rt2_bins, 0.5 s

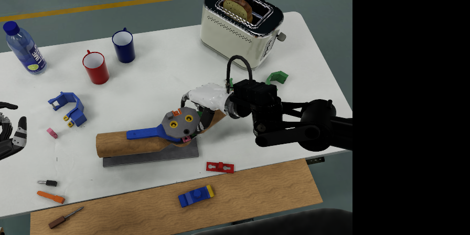R 448 -69 165, -19 68 -71, 97 24 -3, 76, tips -59 109 179, -58 200 190, -64 126 142, -82 132 131, -102 138 120. L 419 281 363, 41 -87 26, 80 49 36, 19, tips 20 127 183, 22 184 193, 28 136 142, 50 141 136, 71 145 129. Camera 98 30 867, 46 -8 -89, -17 -99 0

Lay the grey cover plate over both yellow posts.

0 128 128 119 128 128 128 166 128 128 128 128 128 128 128 128 128 128 128 128 128 128 128 128 128 128 128 128 128 185 128 128 128 128 128 128 128 128 128 128 128 128 128 128 128
